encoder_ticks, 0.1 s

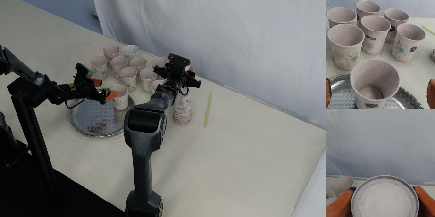R joints 12 98 -61 10 -17 1, 490 -131 242, 92 26 -30, 22 -96 -16, 55. L joints -33 96 -29 -15 -38 -1, 356 113 131, 85 -34 -40, -29 -94 17, 96. Camera -496 -666 1215, 59 36 -72, 53 -85 0
2186,3165,1352,2166,1859,2061,55,1672,3142,1714,1878,1617,2035,96

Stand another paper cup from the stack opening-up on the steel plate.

2210,3177,1381,2140,1796,2224,48,1699,3088,1691,1963,1664,1860,96
